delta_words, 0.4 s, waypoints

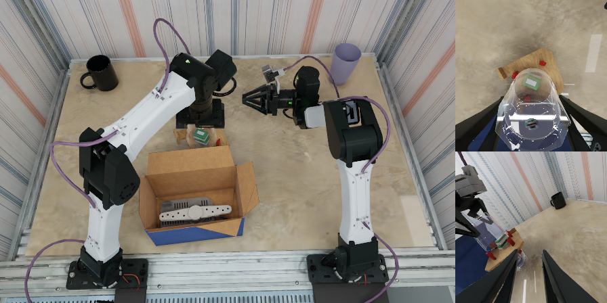R 48 804 635, -100 2 2, 3 50 86, 33. L -76 748 507, -6 98 20, 100 5 3, 71. Camera 936, -1 87 50, 100 1 0

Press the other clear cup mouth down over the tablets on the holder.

R right 0 open 1 L right 2 down 6 away 5 tipaway 1 ccw 1 tipright 1 close 21
